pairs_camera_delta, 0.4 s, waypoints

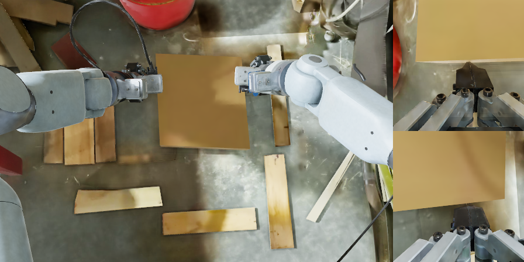R 119 -145 1347, -35 -16 92, -3 -98 -18, 0. L -105 -131 1339, 37 -19 91, 6 98 19, 0. Camera 1330, 0 -20 -98

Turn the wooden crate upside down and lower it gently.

R: position x=+8 y=-2 z=-3 rotation rx=+0.1 ry=-0.4 rz=+0.0 | L: position x=-9 y=+2 z=-1
